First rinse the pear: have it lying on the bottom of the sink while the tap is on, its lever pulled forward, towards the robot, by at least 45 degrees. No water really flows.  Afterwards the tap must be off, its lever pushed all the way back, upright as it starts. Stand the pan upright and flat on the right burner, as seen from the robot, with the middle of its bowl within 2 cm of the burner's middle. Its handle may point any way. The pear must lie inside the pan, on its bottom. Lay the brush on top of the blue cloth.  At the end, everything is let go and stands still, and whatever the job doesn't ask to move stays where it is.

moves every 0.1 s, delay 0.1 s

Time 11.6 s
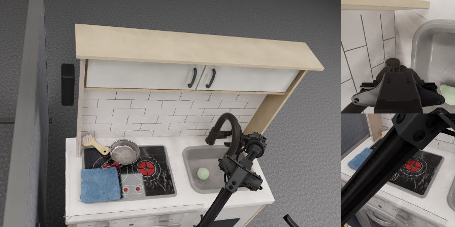C545 R597709424474574562486433573026

R500502497
R500503497
R501502498
hold
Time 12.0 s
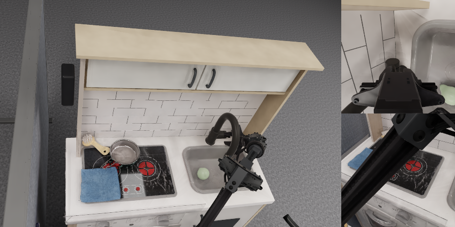C545 R597710424474574562486433573023

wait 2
R498501505
R496501510
R494496513
R491494514
R489488516500498499495
R488483518
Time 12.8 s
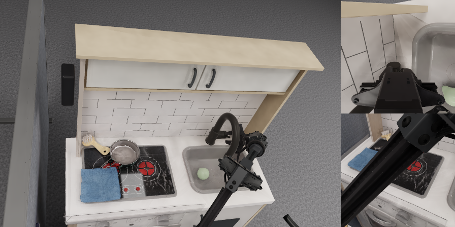C545 R599708427476574562490434575020

R487485517
R487486517
R487489516
R487492516502497499500
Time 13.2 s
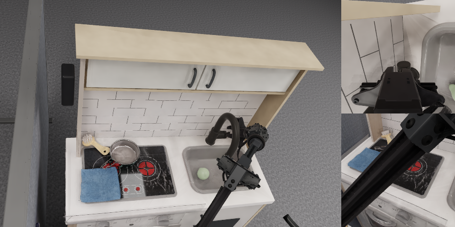C545 R598705430475575561490435575018

R488493513
R489496509
R489496507
R489496507
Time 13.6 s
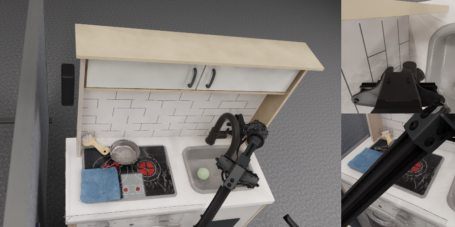C545 R598704431475575562490434575018

R489497507
R489496507
R491497505
R493499503
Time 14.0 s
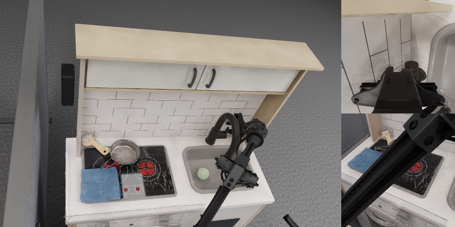C545 R597703432475574562489434574018

R495499503
R496500502
R496499502
R497500502
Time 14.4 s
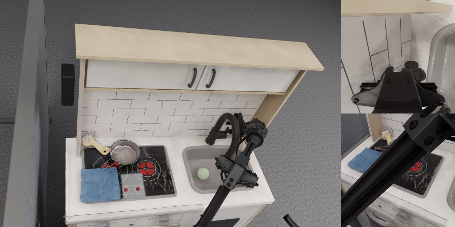C545 R597703432476575562488434575018

R498500501
R498499501
R498500501
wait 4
R501489496
R503479491
R512487476501494496526
R527493461505489490526
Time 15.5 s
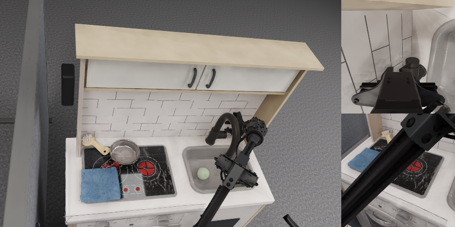C545 R594699430472574561476433571036

R532509465505488486514
R535523472503489484500
R532529477502488483500
R528532479502487483500
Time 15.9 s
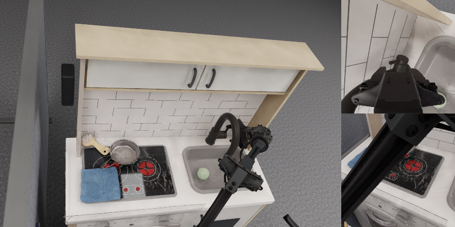C545 R599703424474576560447437557044

R527533476502487484500
R526533473501487484500
R525528469501489482500
R524523467501491481500
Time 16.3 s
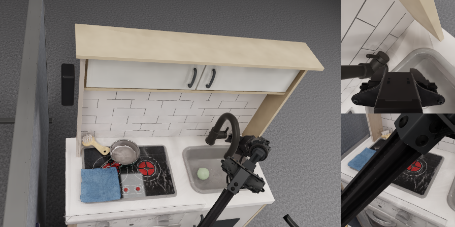C545 R603716418480580557418454536044

R521516464500492480500
R520508462500492479500
R517502462501492478500
R515501463502492478500
